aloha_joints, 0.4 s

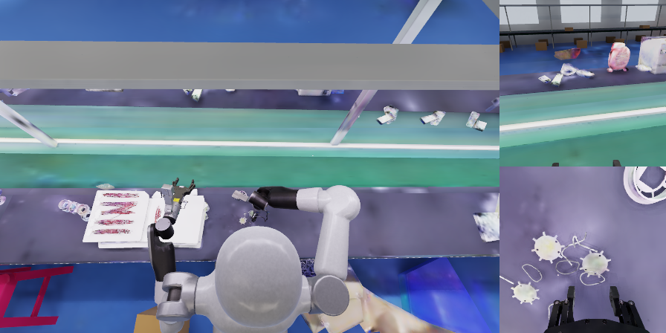R joints 98 17 -125 -94 126 52 -26, 347 -39 39, 0 0 -100, 84 -54 0, 45. L joints 14 19 -20 -125 -20 41 -16, 467 320 228, 95 -13 -28, -13 -99 0, 69. Camera 54 23 1224, 45 -2 -89, 0 -100 2
[0.239, 0.336, -0.341, -2.187, -0.353, 0.715, -0.277, 1.00, 1.704, 0.297, -2.176, -1.646, 2.199, 0.914, -0.451, 0.65]

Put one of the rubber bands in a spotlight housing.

[0.239, 0.336, -0.341, -2.187, -0.353, 0.715, -0.277, 1.00, 1.671, 0.283, -2.184, -1.617, 2.170, 0.901, -0.440, 0.65]
